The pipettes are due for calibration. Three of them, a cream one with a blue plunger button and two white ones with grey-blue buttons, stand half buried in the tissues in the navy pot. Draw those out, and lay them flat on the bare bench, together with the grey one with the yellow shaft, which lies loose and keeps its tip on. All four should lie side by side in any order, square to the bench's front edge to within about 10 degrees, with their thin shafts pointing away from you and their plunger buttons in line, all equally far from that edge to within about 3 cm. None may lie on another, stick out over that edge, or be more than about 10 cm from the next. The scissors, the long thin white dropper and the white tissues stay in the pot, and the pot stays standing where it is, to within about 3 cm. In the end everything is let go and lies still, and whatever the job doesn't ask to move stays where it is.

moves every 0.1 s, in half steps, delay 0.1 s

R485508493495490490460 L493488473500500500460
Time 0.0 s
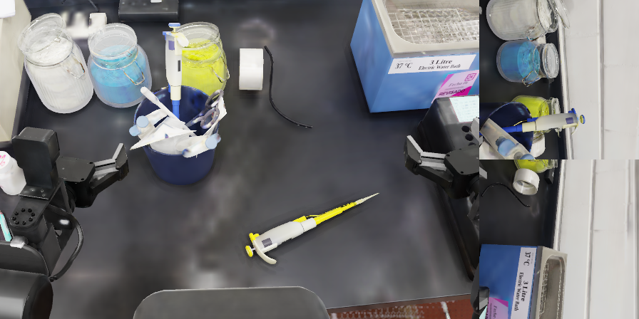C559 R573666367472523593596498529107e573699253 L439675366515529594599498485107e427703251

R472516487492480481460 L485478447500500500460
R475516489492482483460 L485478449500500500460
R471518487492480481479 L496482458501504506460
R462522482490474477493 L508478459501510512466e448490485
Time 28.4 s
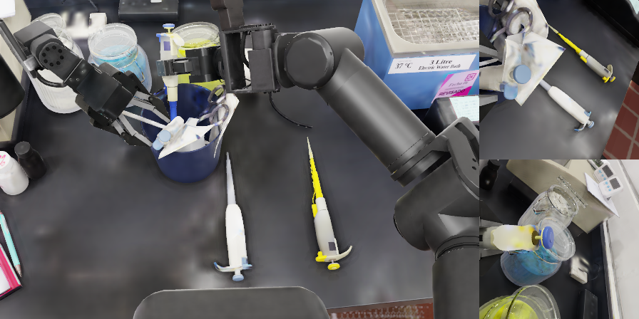C559 R465677403423552536562550561020e560647321 L465675368559581496441539429041e384627301

L512518495
L510516497
L510514495
L512514495
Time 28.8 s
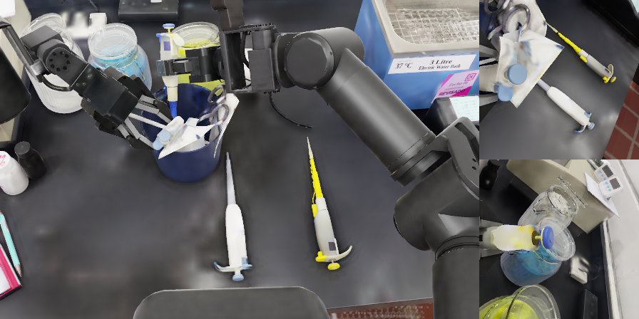C559 R465677403423552536562550561020e560647321 L466677367559581496441539429041e385628301

L510512495
L506510497
L504508498
L502506498500500500460
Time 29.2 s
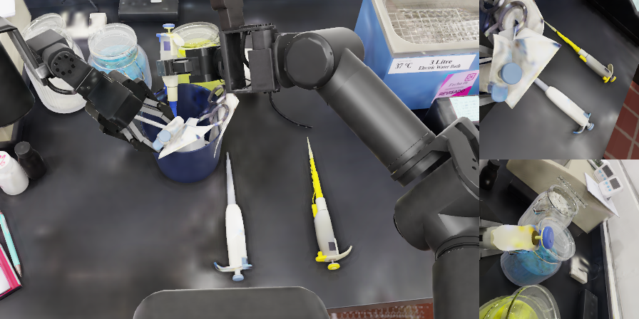C559 R465677403423552536562550561020e560647321 L467678367559581496441539429041e385628302

L502506498500500502460
L500506500500500502471
L500506500500500500472
L500504500500500500472
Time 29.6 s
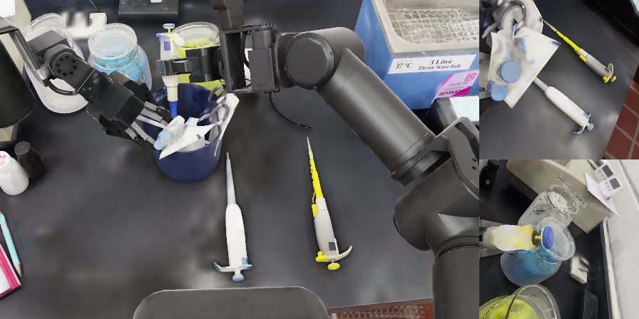C559 R465677403423552536562550561020e561647321 L468678367559581496441539429029e385628302

L500504500498500500472
hold
hold
hold
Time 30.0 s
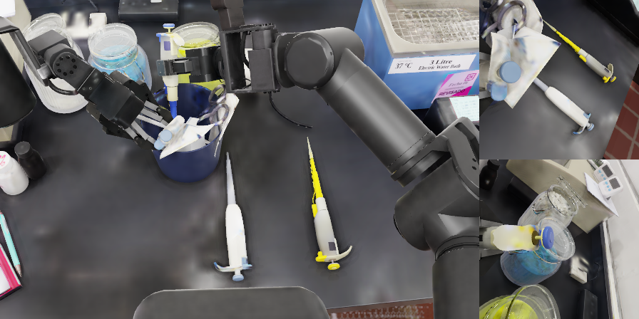C559 R465677403423552536562550561020e560646321 L468678367559581496441539429028e385628302

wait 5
R499484512 L499496494
R498468522502500500490 L501490490
R497444530508500499490 L501480488
R497434530512500501490 L503474490
